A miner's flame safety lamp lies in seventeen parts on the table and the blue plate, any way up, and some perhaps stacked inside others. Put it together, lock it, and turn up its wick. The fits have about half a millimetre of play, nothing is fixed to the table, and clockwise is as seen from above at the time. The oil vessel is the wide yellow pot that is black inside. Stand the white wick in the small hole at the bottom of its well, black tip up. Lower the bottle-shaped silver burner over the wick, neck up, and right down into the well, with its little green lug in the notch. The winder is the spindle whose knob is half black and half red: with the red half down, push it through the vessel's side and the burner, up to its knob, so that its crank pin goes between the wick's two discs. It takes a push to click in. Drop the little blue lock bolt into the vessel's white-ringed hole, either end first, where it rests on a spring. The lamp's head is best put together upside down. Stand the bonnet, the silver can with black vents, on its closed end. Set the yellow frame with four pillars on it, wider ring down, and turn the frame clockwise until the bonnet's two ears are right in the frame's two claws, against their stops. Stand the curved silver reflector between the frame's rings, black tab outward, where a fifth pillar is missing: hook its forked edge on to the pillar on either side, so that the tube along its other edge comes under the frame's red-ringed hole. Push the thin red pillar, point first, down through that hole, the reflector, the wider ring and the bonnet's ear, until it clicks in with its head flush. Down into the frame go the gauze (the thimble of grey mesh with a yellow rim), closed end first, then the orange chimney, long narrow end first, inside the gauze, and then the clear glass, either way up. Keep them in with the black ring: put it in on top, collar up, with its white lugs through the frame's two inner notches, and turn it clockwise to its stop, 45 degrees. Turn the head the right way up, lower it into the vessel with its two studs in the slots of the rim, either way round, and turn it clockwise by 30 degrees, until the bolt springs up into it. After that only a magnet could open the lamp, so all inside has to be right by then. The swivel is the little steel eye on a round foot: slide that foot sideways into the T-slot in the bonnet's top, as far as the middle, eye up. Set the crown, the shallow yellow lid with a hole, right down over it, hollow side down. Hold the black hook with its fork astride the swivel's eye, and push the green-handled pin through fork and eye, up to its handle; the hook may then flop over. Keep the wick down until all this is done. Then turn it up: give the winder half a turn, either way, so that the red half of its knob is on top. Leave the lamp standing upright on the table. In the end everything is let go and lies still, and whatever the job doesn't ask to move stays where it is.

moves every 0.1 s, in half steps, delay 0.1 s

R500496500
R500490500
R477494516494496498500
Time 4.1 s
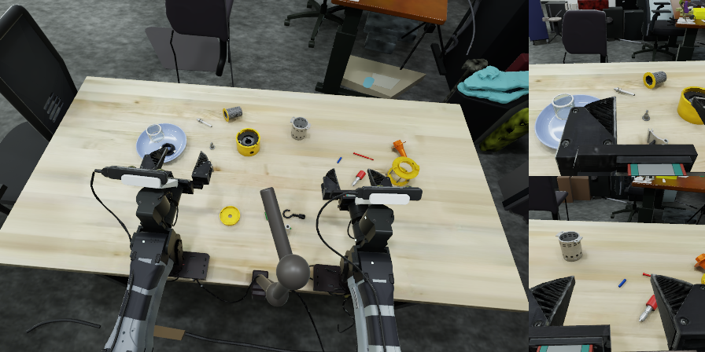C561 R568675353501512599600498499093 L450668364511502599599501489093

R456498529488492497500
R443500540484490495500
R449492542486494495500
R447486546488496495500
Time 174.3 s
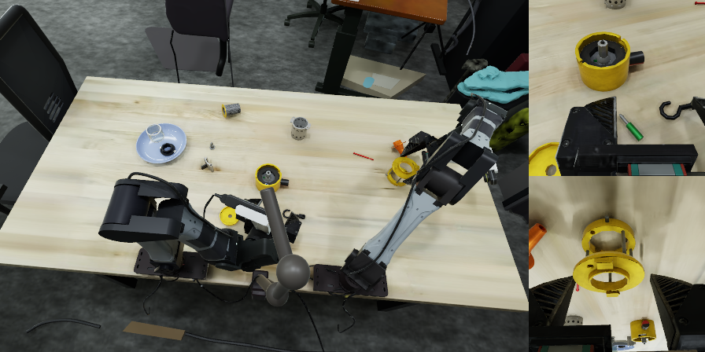C561 R620700368464593505484499401092 L516699337539534585591499459093

R491516511
R486514505
R484508503
R484508503
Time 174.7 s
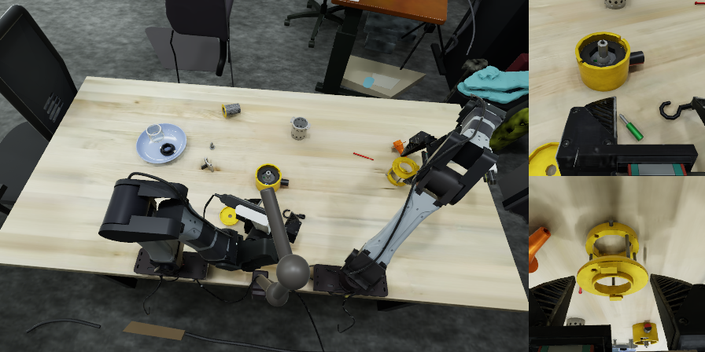C561 R621701369466594506484500401092 L516699337539534585591499459093

R484508503
R484508503
R484508503
R484508503
R486506503
R492502501
R496502500
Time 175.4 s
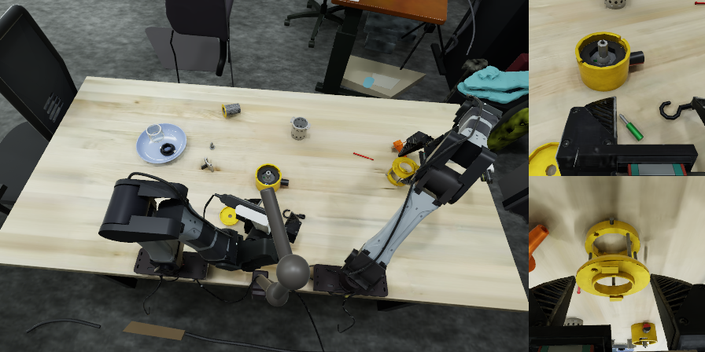C561 R619702369465594505485500401092 L516699337539534585591499459093

hold
hold
R500498500502500498460
R500498500502500498460
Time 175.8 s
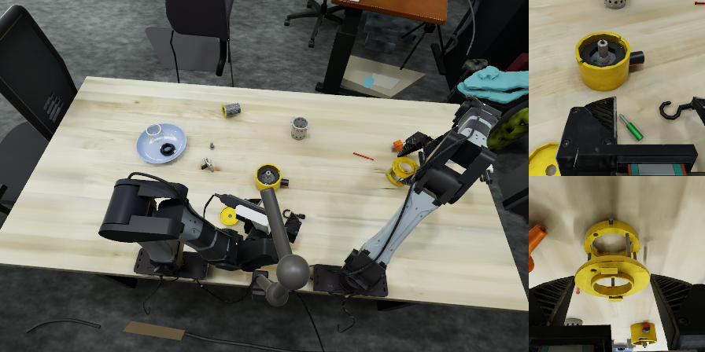C561 R619702369465593505485499401088 L516699337539534585591499459093

R500498500502500500460
R500498500502500500460
R500498500502500500460
hold
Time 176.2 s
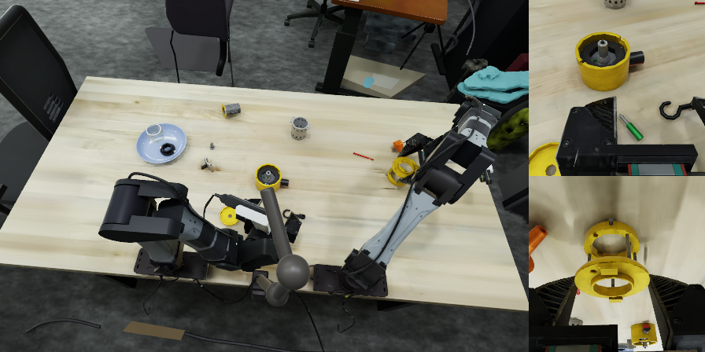C561 R619702369465594505485499401084 L516699337539534585591499459093

L502492504500500496500
L504484506497500492500
R492476499506494498490 L496466522483500485500
R482454497508490495490 L487454537468502480500
R466450499521482488490 L485444543458502475500
R454444505535474479490 L495446536454506471500
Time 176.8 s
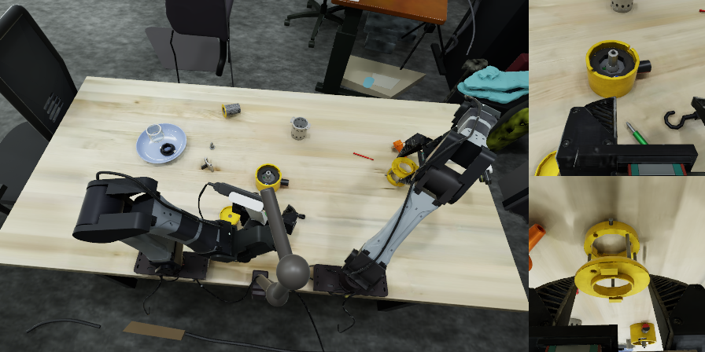C561 R618702369465594505486500401084 L512693341539539583592492461093

R440438504540468477490 L510444529451510468500
R436436505542466477490 L520434527453510463500
R436434505542466477490 L522434524453512463500
R436436505542466477490 L522434522455514465500
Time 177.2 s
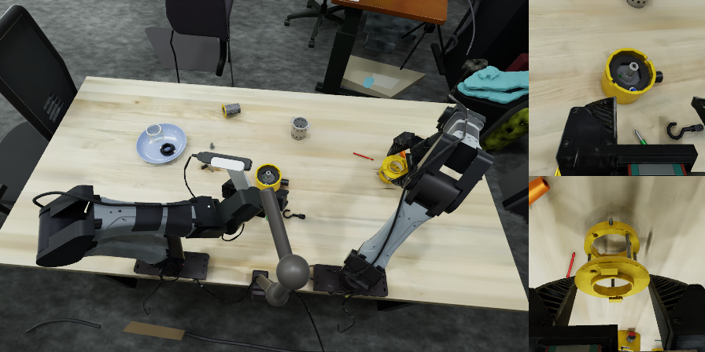C561 R609699368474595516501517401084 L506687349541554574591475468093

R436438507544466477490 L522444522454514469500
R436440507545466479490 L524454522452514473500
R434440505543466479490 L524448524452514471500
R434440505543466479490 L522442524451514468500
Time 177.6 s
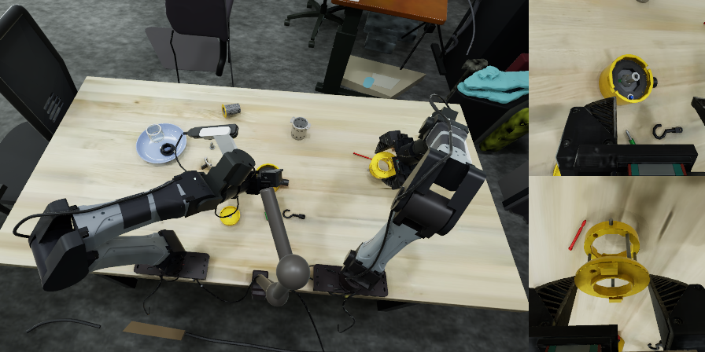C561 R599695368482593531519535408084 L504681355546566560588459477093

R434440507544464477490 L520428527453514463500
R436442507544464477490 L520420529455514461500
R436444505544464477490 L520418531455514461500
R434444505542466477490 L518418531457514461500
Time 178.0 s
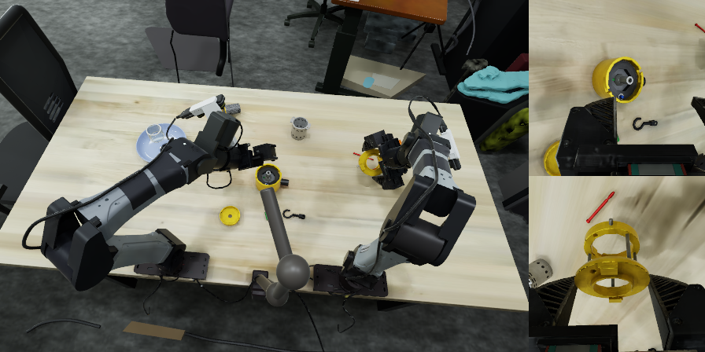C561 R589692369486587547538548421084 L501674362553573542583444492093

R440446502542468475490 L516416533457514461500
R446446504542470473490 L513414537459512461500
R448448502540470473490 L511410541461512461500
R446448504540470473490 L509410543463510461500
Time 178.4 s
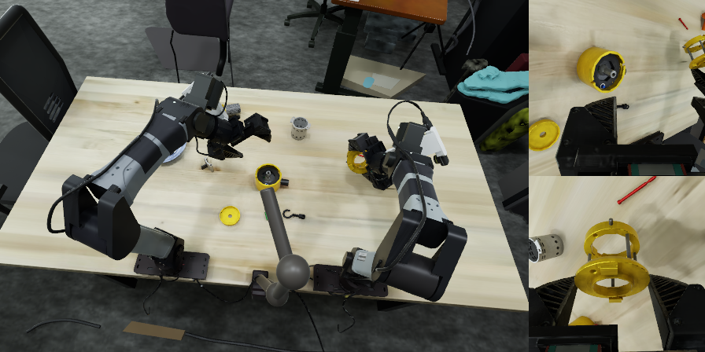C561 R578688369486578561555557439084 L499665367563575522575434510093

R444448504542470473490 L511414545463510463500
R444446504542470473490 L511418545465508464500
R444448502542470471490 L517438535480508471500
R446446502542470471490 L516458525496506476500
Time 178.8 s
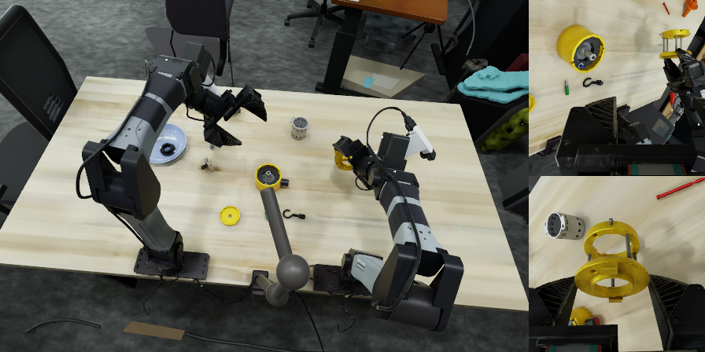C561 R568684369483567572570559461084 L497655373572570503566430527093

R446448502542472471490 L515470513503504482500
R446446502544472473490 L509476509503502486500
R446448502544474473490 L507480512503502490500
R448448502544474473490 L505480512503502490500
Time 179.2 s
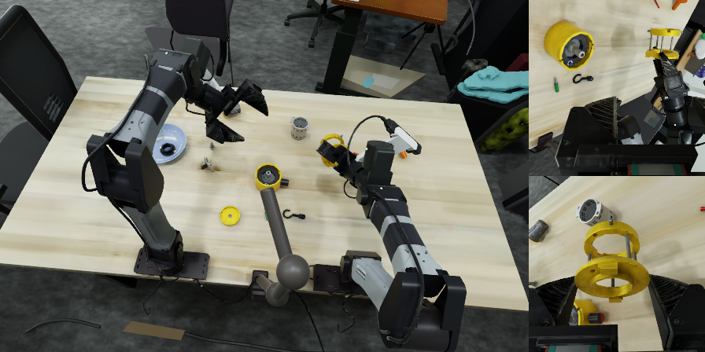C561 R557680369477554581581556486084 L499653374575566501563427527093

R448448502544474473490 L505484512503502492500
R448446502544474473490 L503492508
R446460502538474471490 L502498504
R444474504534474471490
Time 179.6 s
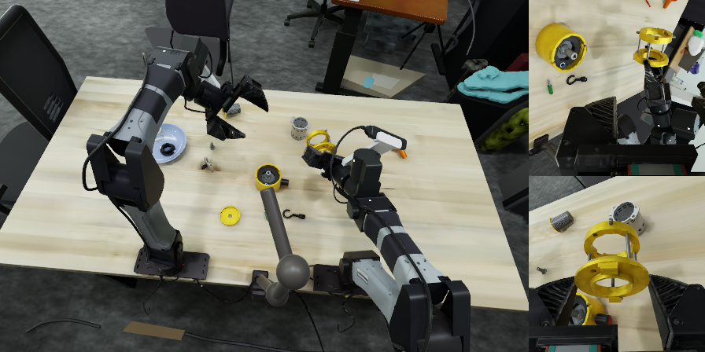C561 R547677369468541586588547510084 L499651375578563501560425526093

R442472502536472473490
R438468499538470473490
R438460497540468473490
R436456499544468473490
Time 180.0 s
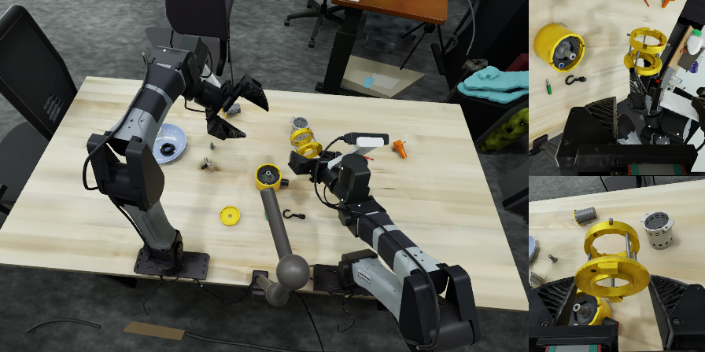C561 R536675369458531585589534531084 L499651375578562501560424525093

R438456499544470475490
R433460495542468475490
R444460496538472477490
R454454499535478481490
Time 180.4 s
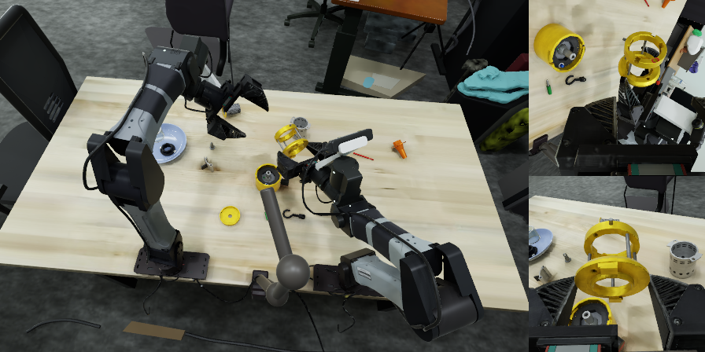C561 R526672370447520583585516550084 L499651375578562501560424525093

R460450501533482486490
R462442503533482488490
R472444504529486492490
R474440502530488494490
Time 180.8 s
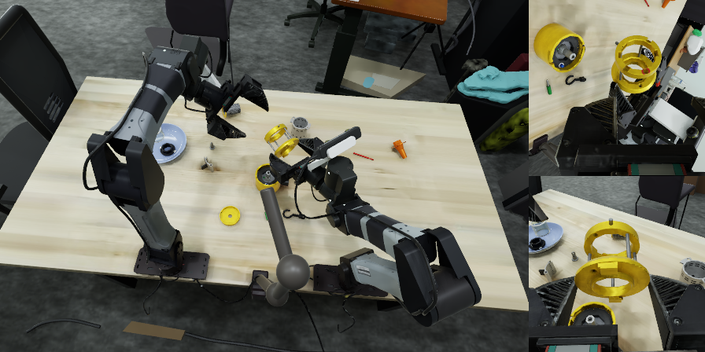C561 R520671370441516579581504559084 L499651375578562501560424525093

R474436500530488496490
R474438498528488496490
R476440500526488496490
R476440500526488496490
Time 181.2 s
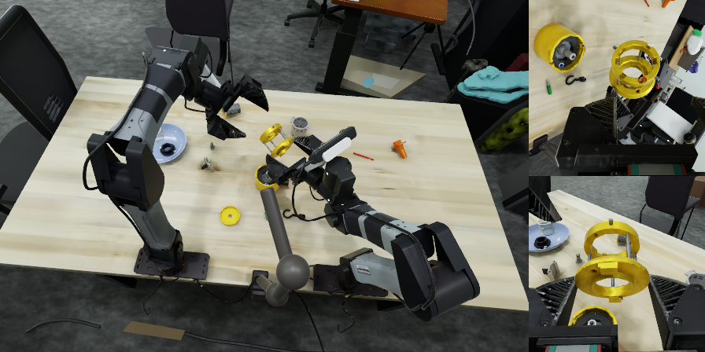C561 R518670369438513577577498563084 L499651375578562501560424525093

R476436500528488498490
R476434500528490498490
R482438503524492500490
R488442505520494503490
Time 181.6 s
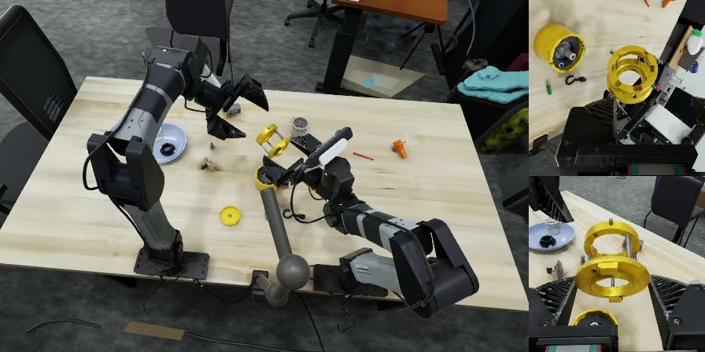C561 R515669368434511575574492567084 L499651375578562501560424525093

R492442507518496503490
R492442507518498503490
R495442508518498503490
R495442508518498505490
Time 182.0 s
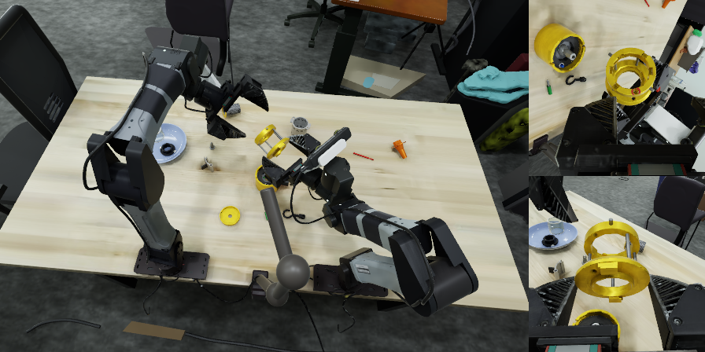C561 R514668368433511574573491568084 L499651375578563501560424525093

R496448506516498505490
R498464504510500503490
R500482502
R502488500
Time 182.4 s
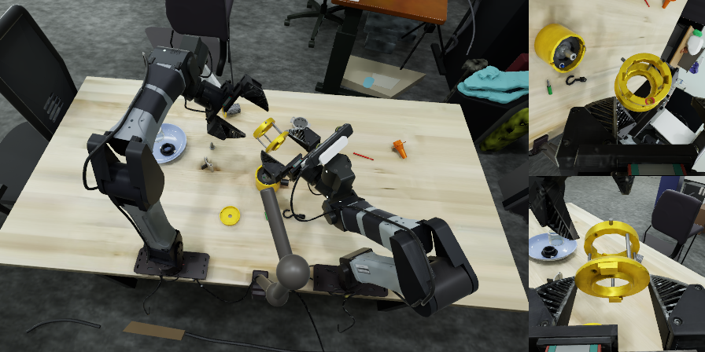C561 R513663369432505573573488568084 L499651375578563501560424525093

R502494500
R502496500
hold
hold
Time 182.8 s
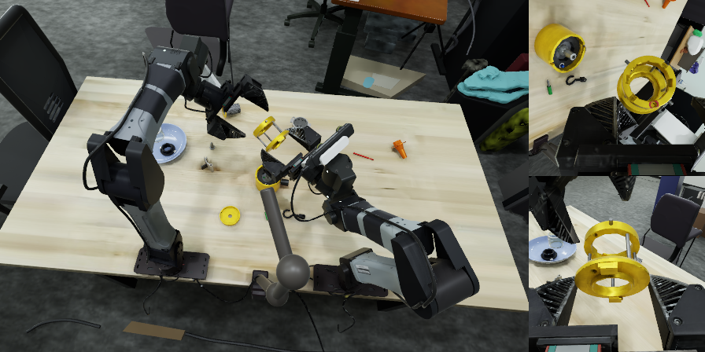C561 R513661369432504574573487567084 L499651375578563501560424525093

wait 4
L501502490500500502500
L502502478500500506500
L514520479498500506500
L523532482496498504500
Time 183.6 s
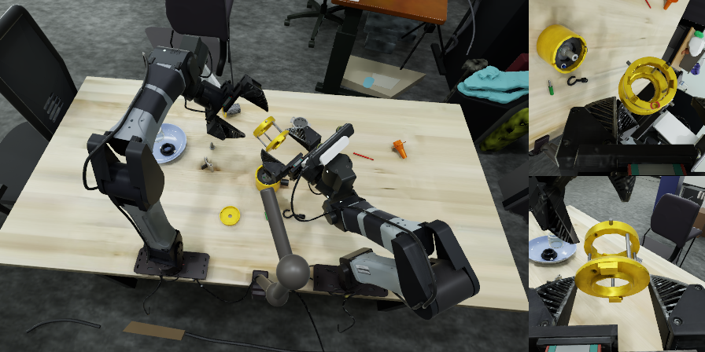C561 R513661369432504574573487568084 L499651376577564502561425525093

L529538482492498503500
L522534478490498503500
L521526480492498501500
L521520480494498500500
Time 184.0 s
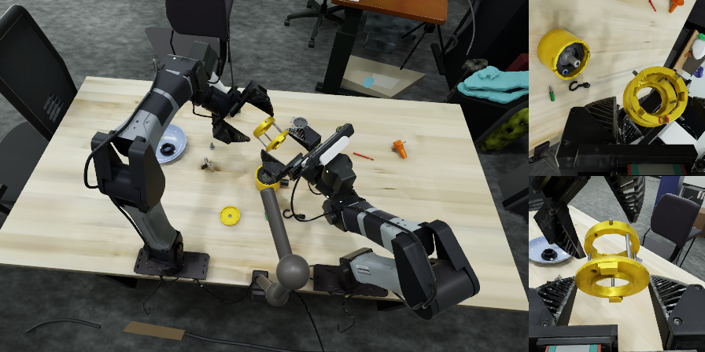C561 R513661368432504574573487568084 L503657376576565502562426526093

L520516478
L516512479
L513506485498500498500
L511498489500498498500
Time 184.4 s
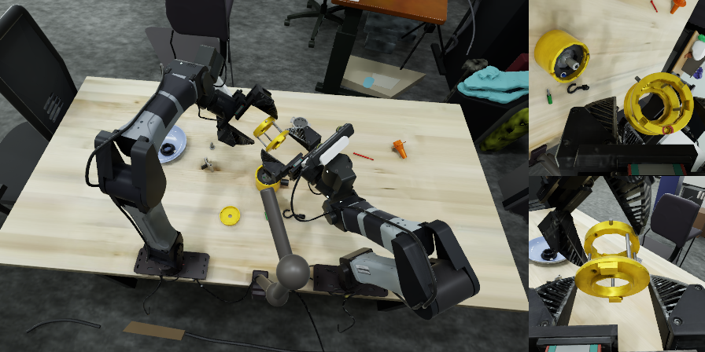C561 R513661369432504574573487567084 L505659376576565502562426527093

L514496493502498496500
L513498489
L509500483
L506502479
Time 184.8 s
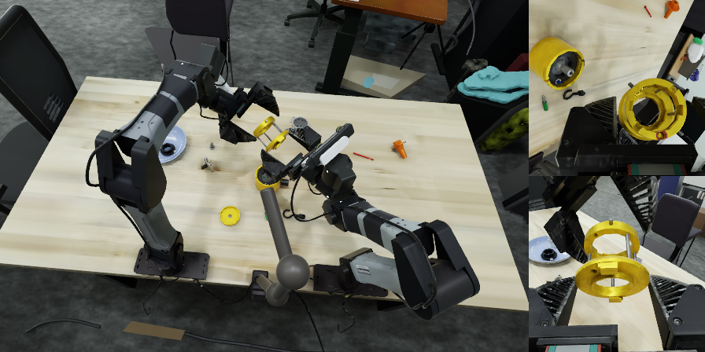C561 R513661369432504574573487567084 L507658378577563504560425526093

L505502480
L505502480
L505502480
L505498484
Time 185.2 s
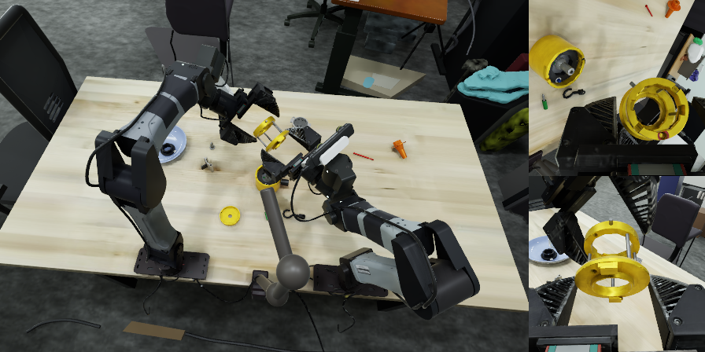C561 R513661369432504574573487567084 L507659377577563503560425527093

L503494490
L502496496
hold
hold
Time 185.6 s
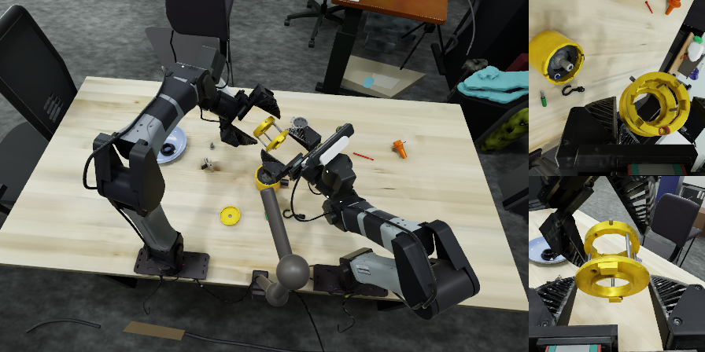C561 R513661369432504574573487567084 L507658376577563503560425527093

L500500500500500500460
L502500500502500500460
L502500500502500500460
L500500500500500500460
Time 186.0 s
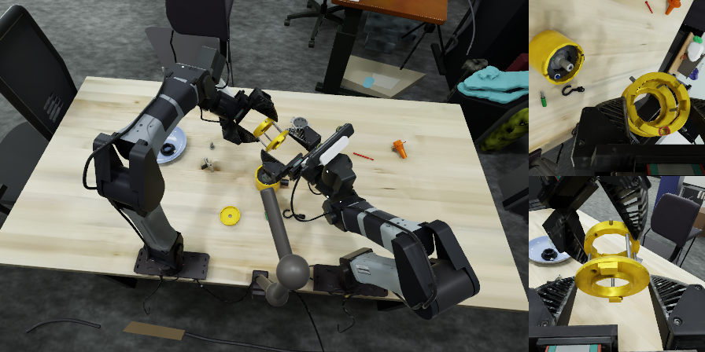C561 R513661368432504574573487568084 L507658376578563503560425527072

L500500500500502500460
L500500500500502500460
R500500502500500500514
R500500502500500500510
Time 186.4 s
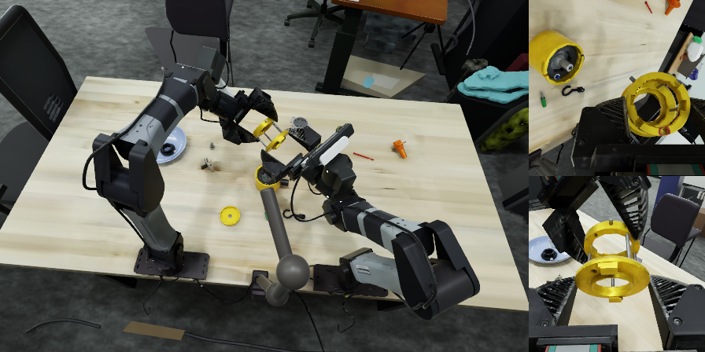C561 R513661368432504574573487568084 L507658376578563504560425527072

R500500502500500500509
R502510500
R502514500
R502516500 L502498502
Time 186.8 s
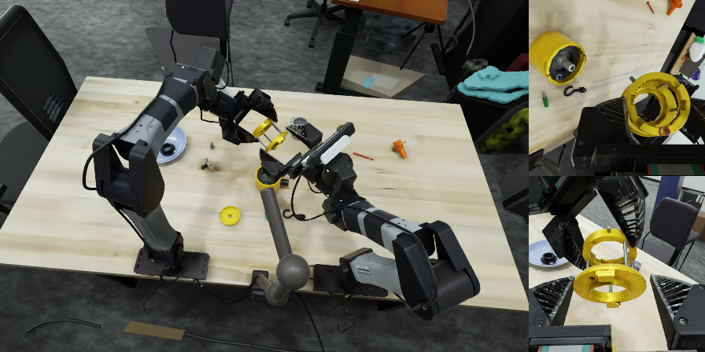C561 R513660369432502574573487567092 L507659375577564504561425526072

R502514500 L504496502
R502514500 L504496502
R500514498 L502496502
R500514498 L502496502
R500514498 L502494502
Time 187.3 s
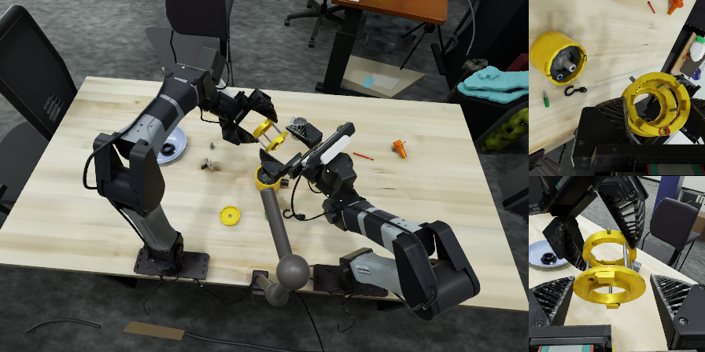C561 R513659369432502574573487567092 L507659375577564503561425527072

R500514498 L502494502
R500514498 L502494502
R502512498 L500494502
R500508498 L500496502
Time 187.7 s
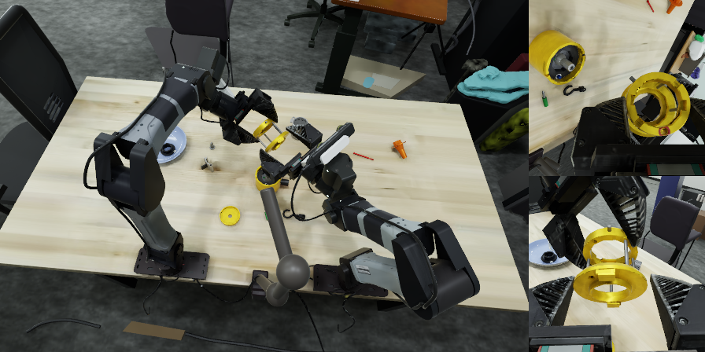C561 R513660369432503574573487567092 L507659375577563503560425527072

hold
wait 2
R510504495500502500500 L500514504496498502490
R520508493500504500500 L503528508492498503490
R533504480 L503528508492498503490
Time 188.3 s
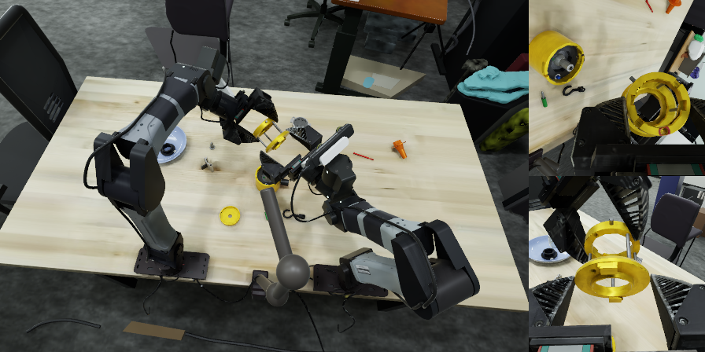C561 R514663368432505574573487568092 L507659376577563502560425527072

R542490469504504502500 L500520506494498502490
R536478465504500502500 L500508502
R522472466504496502500
R508476477504494502500
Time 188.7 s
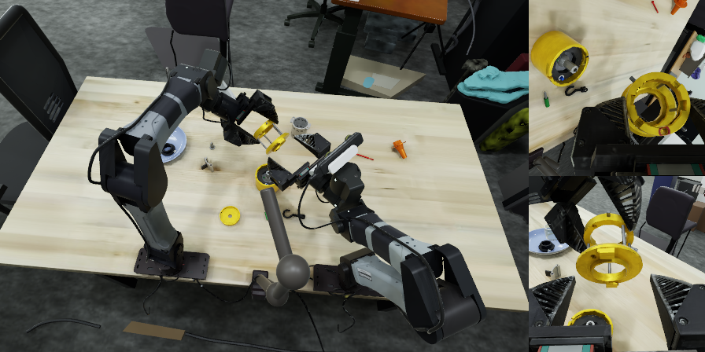C561 R520664364435506575574488566092 L508662376577564501561426529072

R503482488506496502500
R502492494 L493518511513504509490
R504496496 L485532519527510516490
R504492498 L478532524540514521490
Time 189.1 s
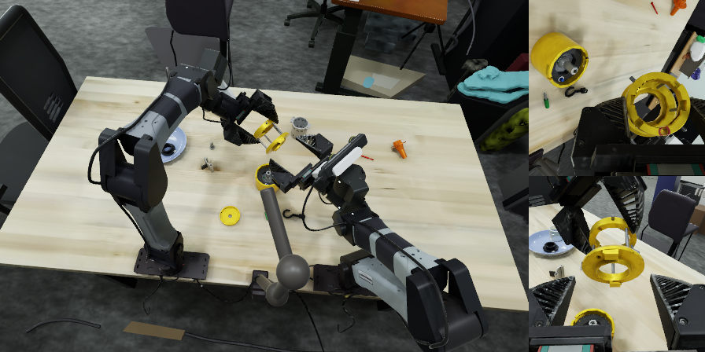C561 R520662362433505574573487567092 L508662377576564502562426527072

R504490498 L473528520546516525490
R502490498 L469540518548518529490
R500492498 L465546519551518532490
L463546521551518534490
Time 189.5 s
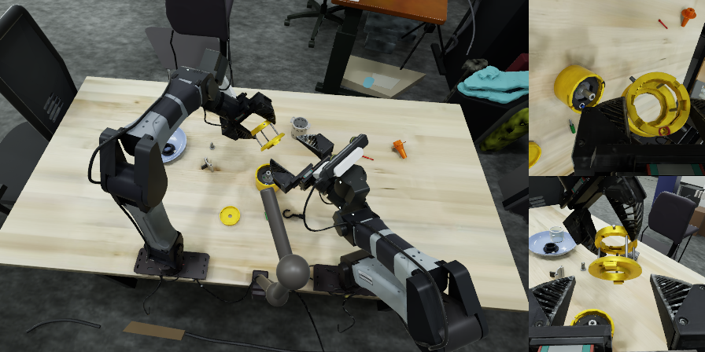C561 R520661361433504574573487567092 L505666382571570511569428507072

L463544521551518534490
L461544521549518534490
L461544521547518535490
L461544521547516535490
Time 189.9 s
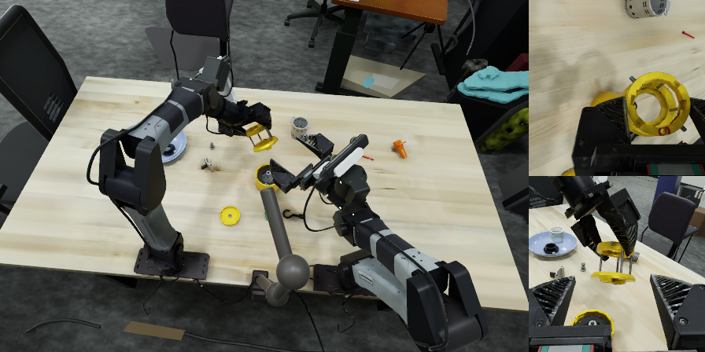C561 R520661361433504574573487567092 L502674387563575522578439485072

L462542523549516534490
L459542521549516536490
L457540521547516537490
L457542521547516537490
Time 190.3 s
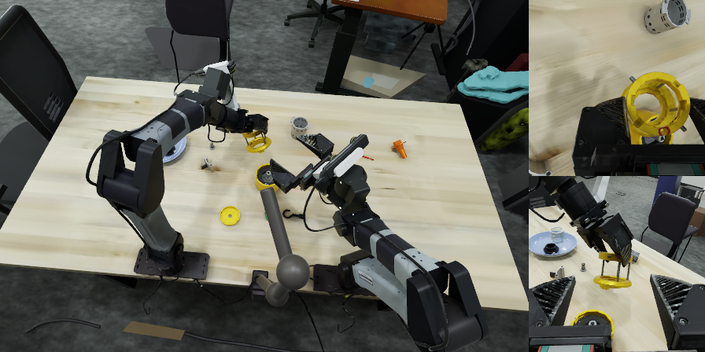C561 R520661361433504574573487567092 L499681392555576535583455466072

L458540523547514537490
L457548519539512537490
L459552515531510536490
L461550511524508532490
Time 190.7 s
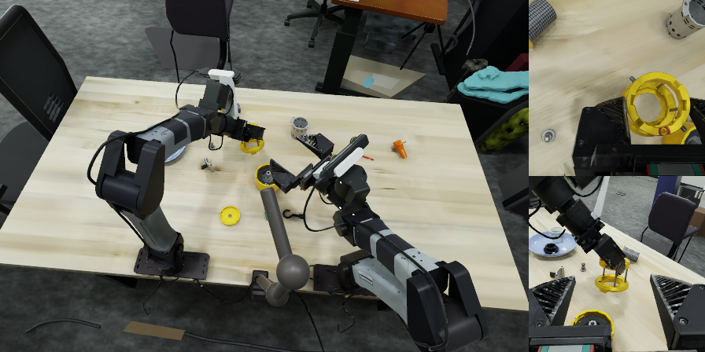C561 R520661361433504574573487567092 L495688397549574546584474452072

L467548509518506527490
L468550504514504525490
L470550504514502523490
L472548502512502521490
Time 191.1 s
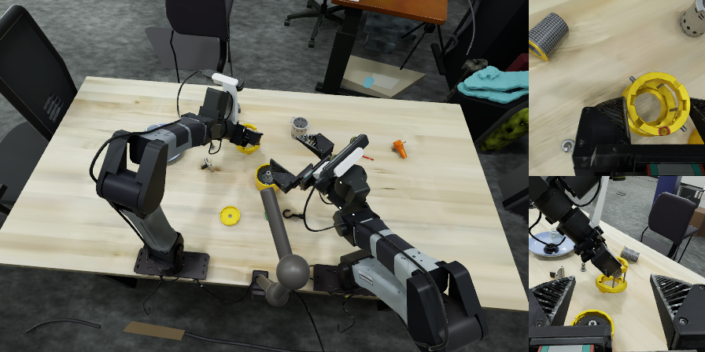C561 R520661361433504574573487567092 L493692399546572552583487446072

L472546500509502519490
L474542500507500518490
L476536498505500516490
L476536498505498514490
